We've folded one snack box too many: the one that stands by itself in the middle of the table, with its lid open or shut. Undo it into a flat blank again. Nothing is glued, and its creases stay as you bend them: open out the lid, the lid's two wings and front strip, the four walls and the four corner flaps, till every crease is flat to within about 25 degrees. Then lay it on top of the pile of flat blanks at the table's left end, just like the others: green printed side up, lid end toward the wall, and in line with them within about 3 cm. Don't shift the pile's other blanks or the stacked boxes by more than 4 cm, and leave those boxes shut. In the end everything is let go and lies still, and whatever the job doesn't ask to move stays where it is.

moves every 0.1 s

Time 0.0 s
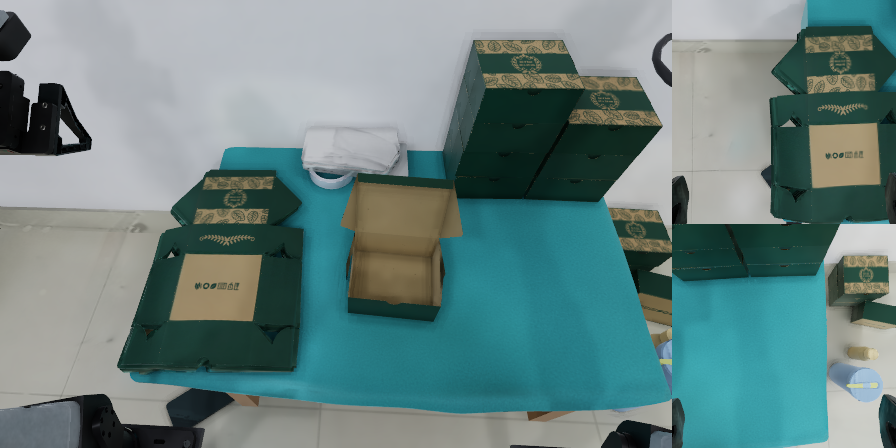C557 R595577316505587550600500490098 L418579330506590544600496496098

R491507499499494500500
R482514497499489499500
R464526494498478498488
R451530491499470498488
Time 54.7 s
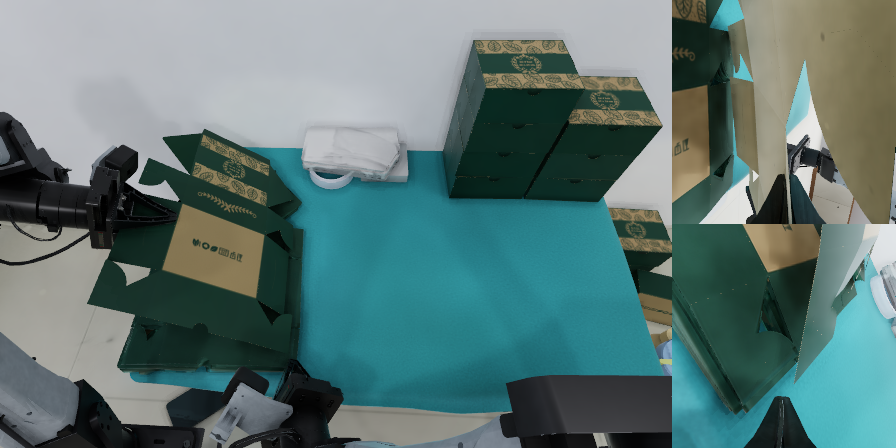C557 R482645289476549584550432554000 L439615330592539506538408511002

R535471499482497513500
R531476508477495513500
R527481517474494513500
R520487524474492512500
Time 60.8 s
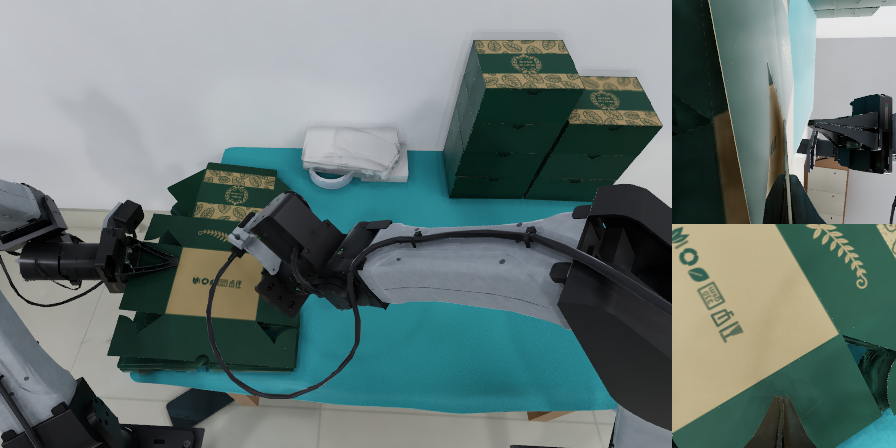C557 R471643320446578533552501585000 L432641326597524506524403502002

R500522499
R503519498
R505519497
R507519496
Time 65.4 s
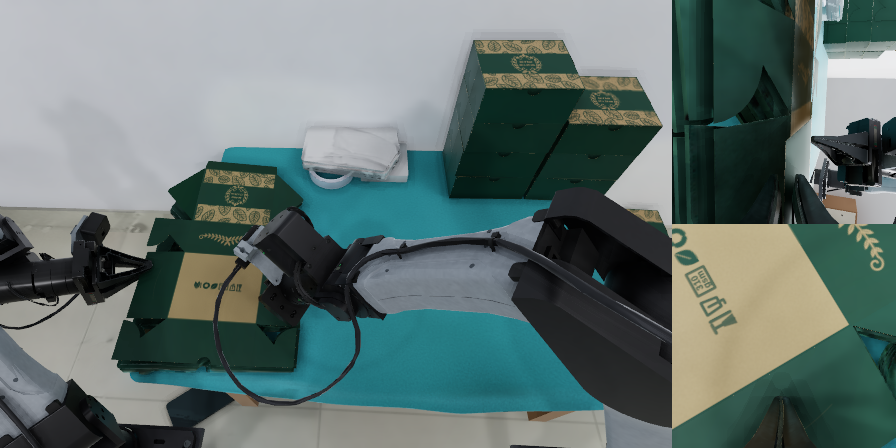C557 R471651320446577533552501585000 L418646328593527524527404506009

R500480500 L475507498497494506500
R505468499 L473503499497493508506
R508457499502500503500 L470499500497492511506
R522445498504500505500 L477482501495490516516
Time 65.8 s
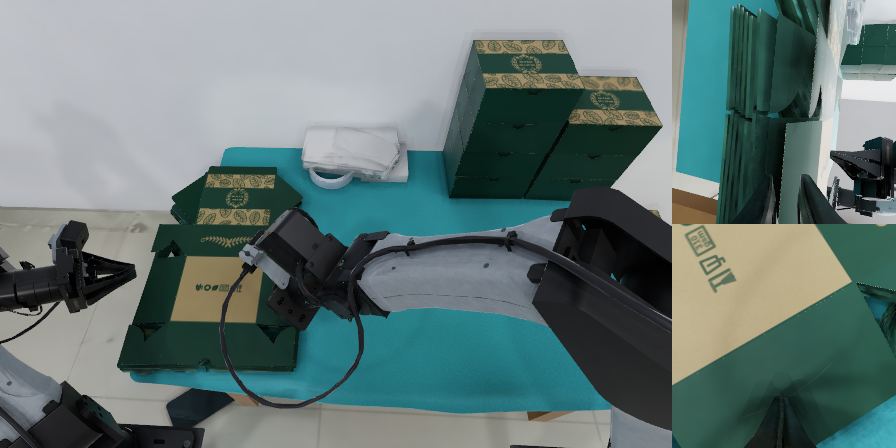C557 R477651316453583528552501585000 L410649328588535533533406511018

R535435498505500508500 L485465501493489519513
R540427500507500511500 L493454499490487519519
R541428504508500512500 L495455498488486517513
R534441505508499510500 L499472497488489510506
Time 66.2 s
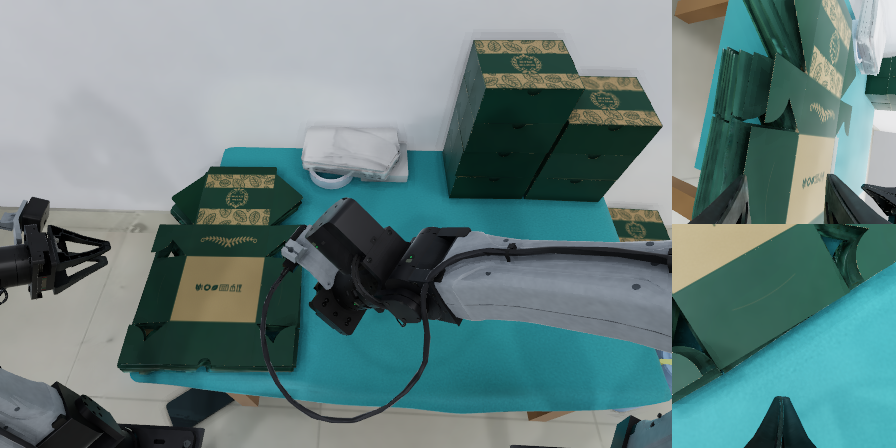C557 R493639311453583529554501584000 L406635329573553543551416519039

R526451504507498509500 L501489497490493504500
R511461506507498509500 L503501496493497501500
R501465508506498509500 L504502497496500501500
R495468510506499509500 L503500498
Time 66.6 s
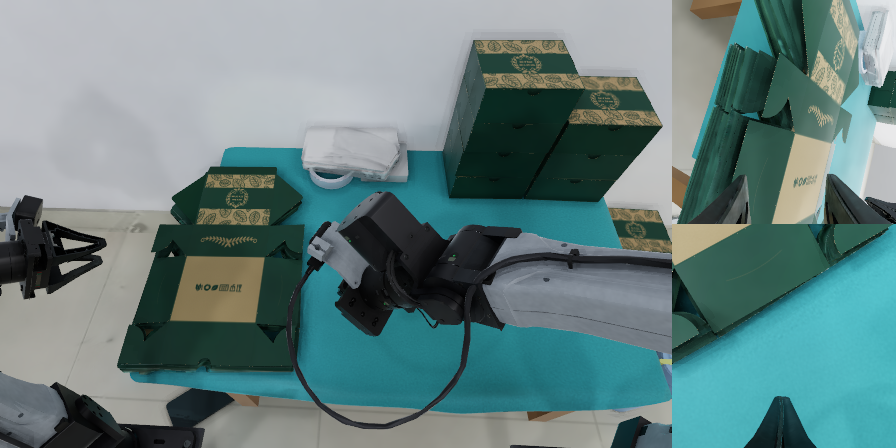C557 R499636310452583528553501585000 L406633328570556543550417527039

R494468511506499508500 L503499499
R495468511506500508500 L502499499
R494468512507500508500 L501498500
R494470510506500508500
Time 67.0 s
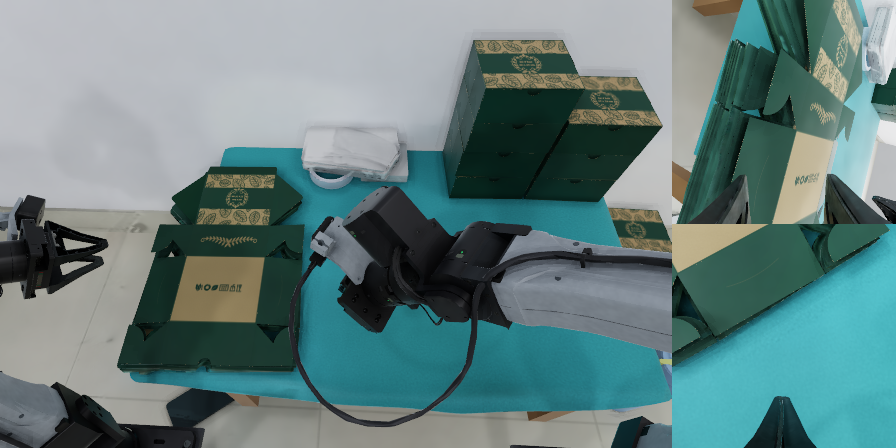C557 R499633310450581530553501585000 L407633328570558542551418527039

R493477508505499506500
R493484507504499505500
R494490505502500503500
R497495502
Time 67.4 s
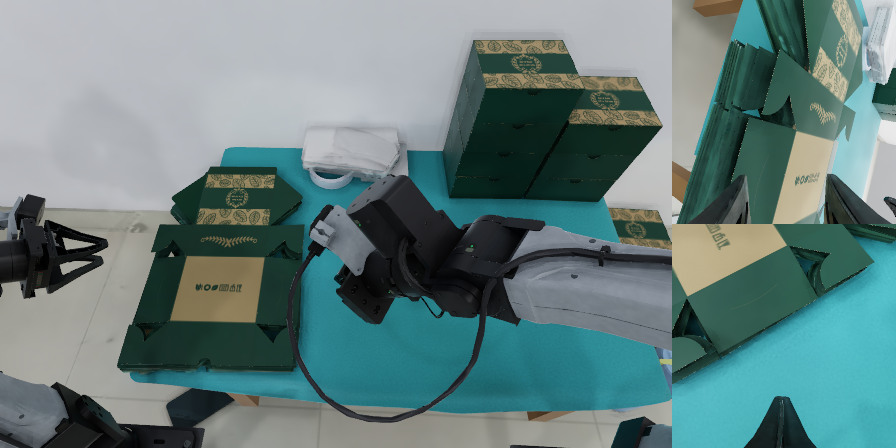C557 R498629312446578532552501585000 L407633328570558542551419527039

R499497501
hold
hold
hold
R500500500500500500540 L500500500500500500540
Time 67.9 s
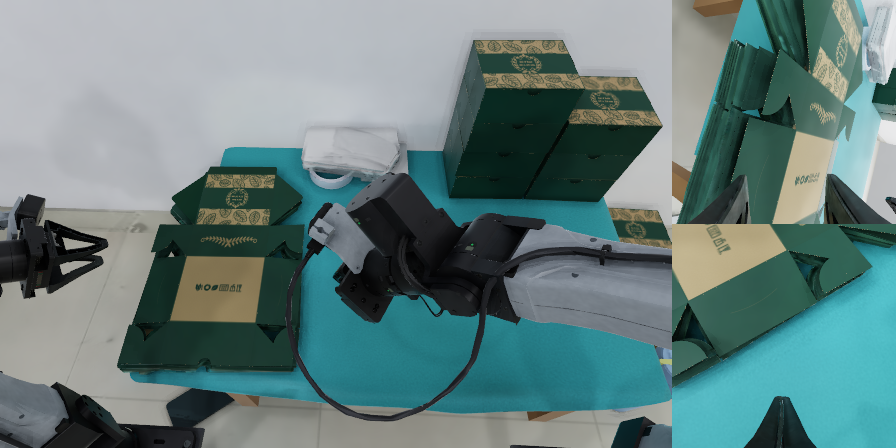C557 R497628312446578532552501585008 L407633328570558542551419527049

R500500500500500500540 L500500500500500500540
R500500500500500500540 L500500500500500500538
R500500500500500500540 L500500500500500500521
R500500500500500500540 L500500500500500500510
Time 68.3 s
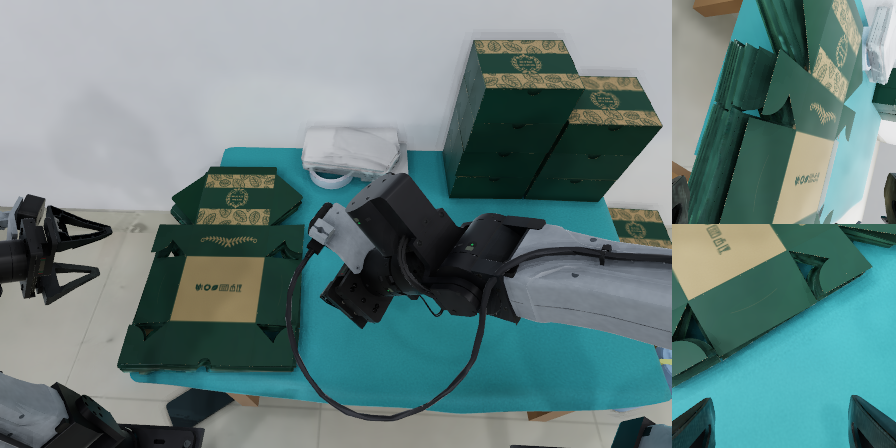C557 R497628312446578532552501585068 L407633328570558542551419527097

R500500500500500500530
R500500500500500500515
R500500500500500500505
hold
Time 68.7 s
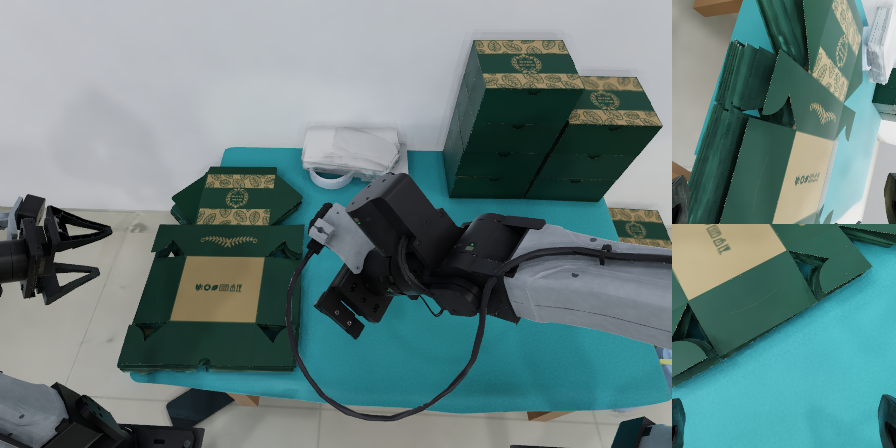C557 R497628312446578532552501585098 L407633328570558542551419527097

hold
hold
hold
hold
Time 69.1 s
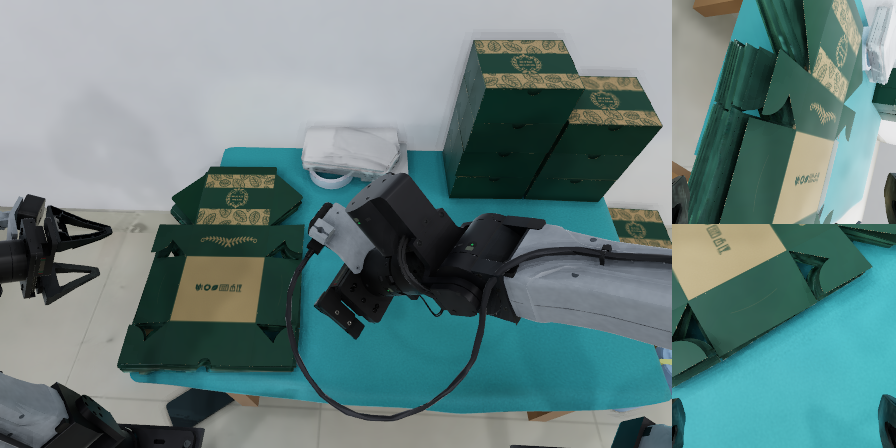C557 R497628312446578532552501585098 L407633328570558542551419527097

hold
hold
hold
hold
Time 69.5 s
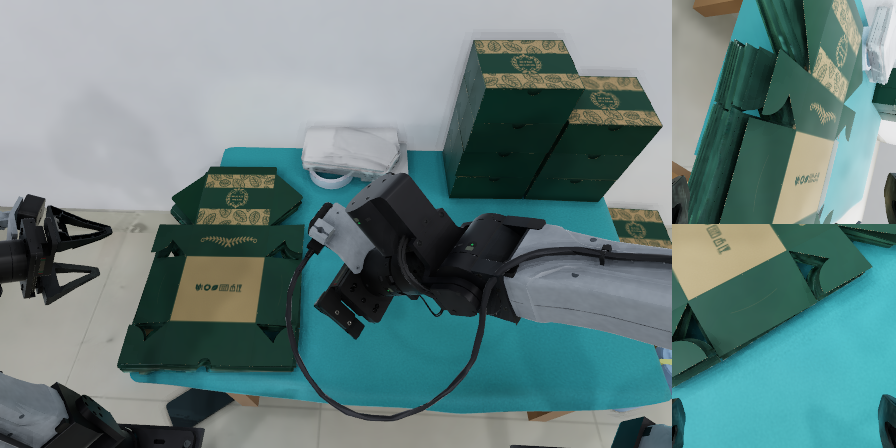C557 R497628312446578532552501585098 L407633328570558542551419527097

hold
hold
hold
hold
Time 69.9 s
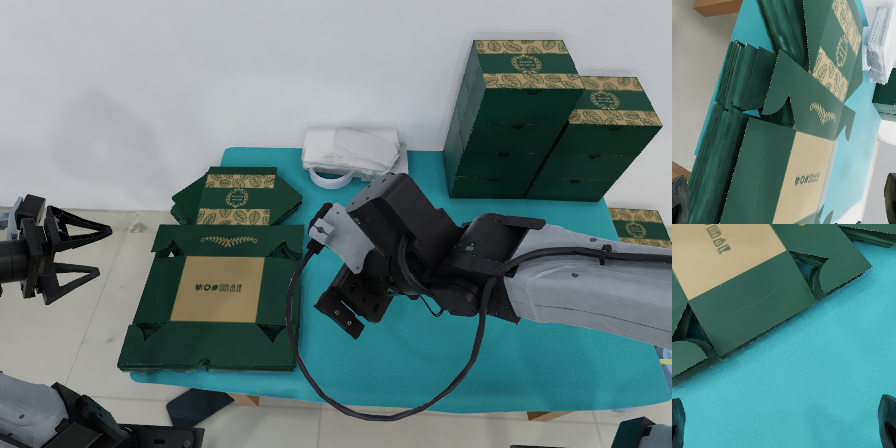C557 R497628312446578532552501585098 L407633328570558542551419527097

done
